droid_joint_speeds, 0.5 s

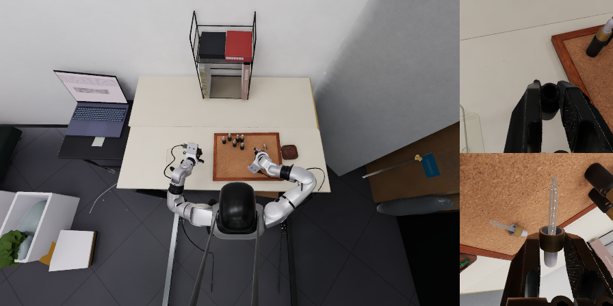R joints -88 -66 94 -27 -24 25 49, 335 -115 97, 58 7 -81, 43 82 38, 19. L joints -24 50 12 -24 -69 72 15, 341 204 124, 80 -21 -56, -24 -97 1, 14. Camera -28 23 1045, 36 2 -93, 1 -100 -1

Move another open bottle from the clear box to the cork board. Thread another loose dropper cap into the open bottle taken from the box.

[0.10, -0.17, 0.13, -0.24, -0.49, 0.13, -0.24, 1.00, 0.09, 0.01, -0.31, -0.18, 0.20, -0.21, -0.34, 1.00]
